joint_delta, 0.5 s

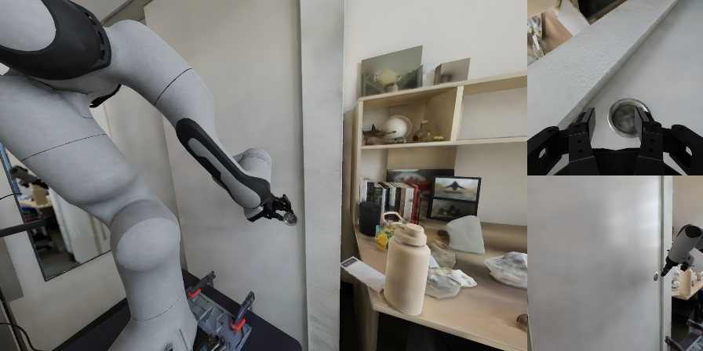R joints -15 -23 -16 -159 -137 175 -141, 398 -168 229, 64 -36 -67, -10 83 -54, 42. Camera -133 -413 494, 84 52 -17, 52 -85 -7

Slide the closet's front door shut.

R397392575434522555456542
